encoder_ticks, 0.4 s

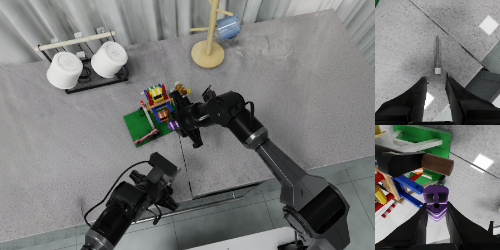R joints 22 113 -106 24 61 87, 420 -14 125, 28 53 -80, -84 -26 -47, 24. L joints -44 91 -66 -5 46 7, 269 50 50, 23 -26 -94, -74 -67 0, 25. Camera 141 -2 759, 39 -7 -92, -20 -98 -1
2301,3332,844,2317,2742,3036,24,1548,3081,1302,1987,2571,2129,25

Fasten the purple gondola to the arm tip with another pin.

2299,3351,839,2364,2706,3025,0,1545,3078,1307,1995,2570,2122,26
